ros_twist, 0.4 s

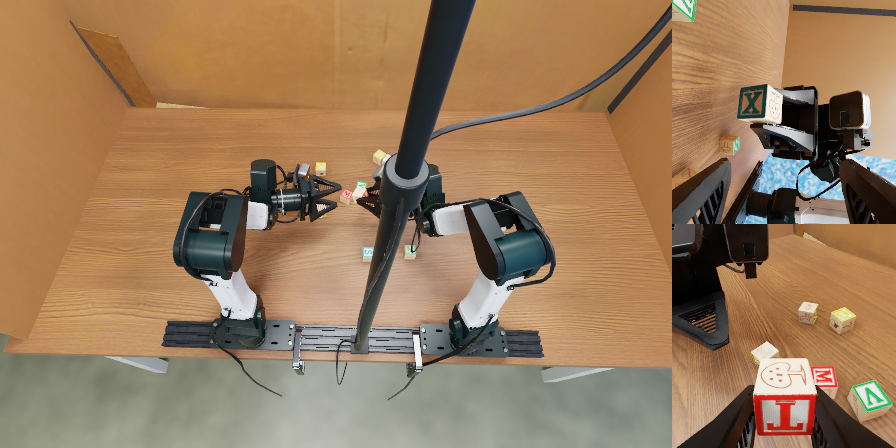R 340 -13 114, 36 86 -35, 90 -42 -10, 29. L 317 63 148, 22 -96 -16, 10 -14 98, 66. Camera -196 30 930, 49 3 -87, 3 -100 -1

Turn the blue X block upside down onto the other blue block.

right_twist: {linear: {x: -0.017, y: -0.068, z: -0.061}, angular: {x: -0.93, y: 0.22, z: -0.05}}
right_gripper: {position: 0.000}
left_twist: {linear: {x: 0.112, y: -0.038, z: -0.051}, angular: {x: 0.91, y: -0.30, z: 0.08}}
left_gripper: {position: 0.066}
